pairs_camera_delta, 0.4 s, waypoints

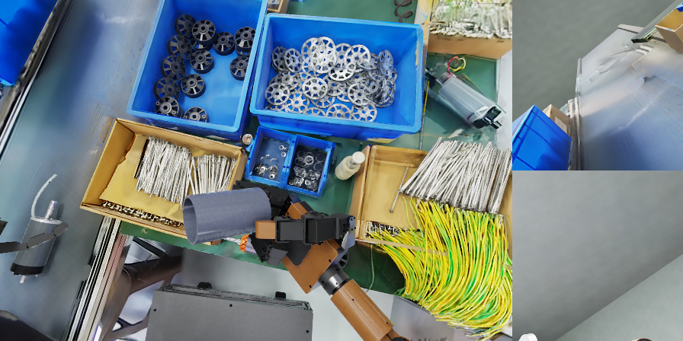R -14 80 443, -75 -13 -65, 65 4 -76, 48, tips -87 -68 153, -122 -144 143, -85 -149 147, -37 -91 43, -19 -109 35. L -589 62 637, 10 -81 58, 99 6 -10, 151, tips -94 46 167, -183 207 115, -160 232 111, -37 91 43, -18 109 36. Camera 766, -7 -23 -97

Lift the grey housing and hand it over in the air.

R: position x=-2 y=-1 z=-2 rotation rx=-0.8 ry=-1.4 rz=+0.2 grip=-4 thumb thumb_x=-2 thumb_y=+0 thumb_z=+0 index index_x=+0 index_y=+0 index_z=+1 middle middle_x=+0 middle_y=+0 middle_z=+1 ring ring_x=+0 ring_y=+0 ring_z=-1 little little_x=+0 little_y=+0 little_z=-1 | L: middle middle_x=+0 middle_y=+0 middle_z=+1 ring ring_x=+0 ring_y=+0 ring_z=-1
